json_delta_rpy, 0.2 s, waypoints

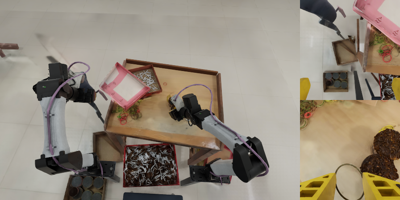R 315 -107 117, 48 46 -75, 69 -72 0, 30. L 276 358 296, 45 -1 -89, -1 -100 1, 94. Camera -121 27 957, 51 1 -86, 5 -100 2

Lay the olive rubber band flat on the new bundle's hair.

{"right": {"position": {"x": -8.2, "y": -40.4, "z": -10.0}, "rotation": {"roll": -1.7, "pitch": 2.6, "yaw": 0.0}, "grip": 0.29}, "left": {"position": {"x": -0.1, "y": 0.0, "z": 0.1}}}
